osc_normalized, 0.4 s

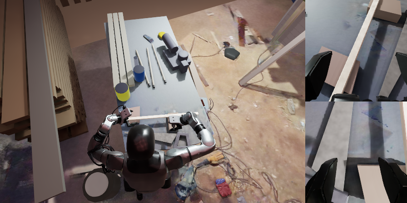R 242 -161 97, -5 61 -79, 100 5 -2, 49. L 285 76 149, 34 -76 -55, -92 -39 -3, 82. Camera -111 -23 1073, 48 -2 -88, -2 -100 1

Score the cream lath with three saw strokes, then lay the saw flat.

[-0.114, -0.065, -0.040, 0.045, 0.000, -0.018, -0.23, 0.000, 0.000, 0.000, 0.000, 0.000, 0.000, -1.00]
